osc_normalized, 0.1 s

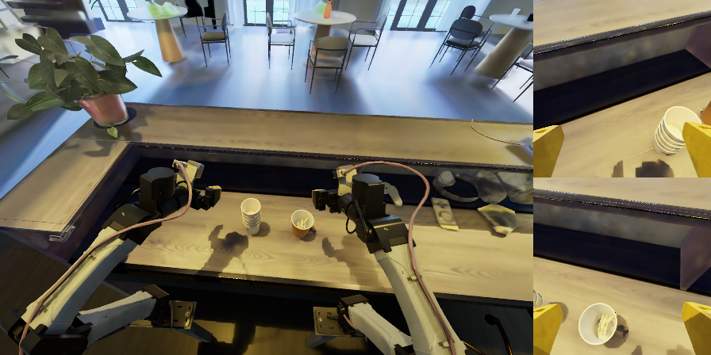R 303 -240 319, 85 19 -50, 22 -98 1, 94. L 307 169 326, 83 -37 -42, -41 -91 1, 94. Camera -125 -44 857, 66 2 -75, 4 -100 1

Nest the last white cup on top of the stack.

[0.000, 0.000, 0.000, 0.000, 0.000, 0.000, -0.99, 0.014, 0.001, 0.006, 0.000, 0.001, 0.005, -1.00]
